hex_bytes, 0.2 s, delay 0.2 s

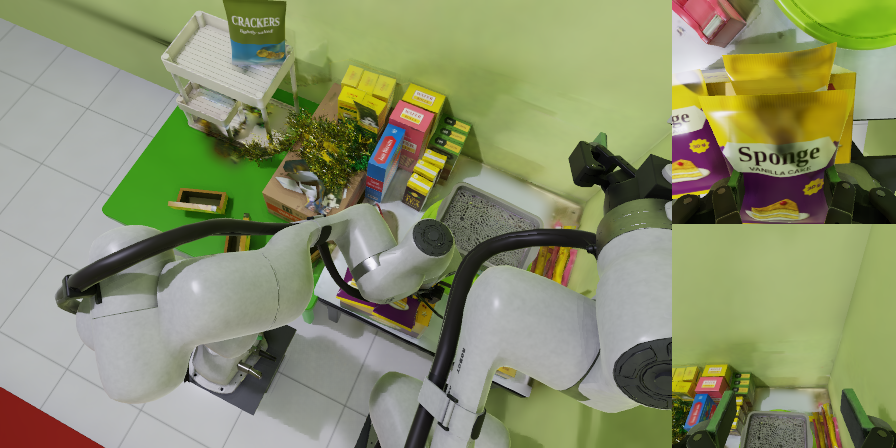R 379 498 305, 39 42 82, 90 0 -43, 91. L 161 1035 262, 1 100 -1, 90 -1 -43, 65. Camera 1239, 0 92 39, 100 0 0

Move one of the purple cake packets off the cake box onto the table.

8008008008008008000008008008008008008004A1
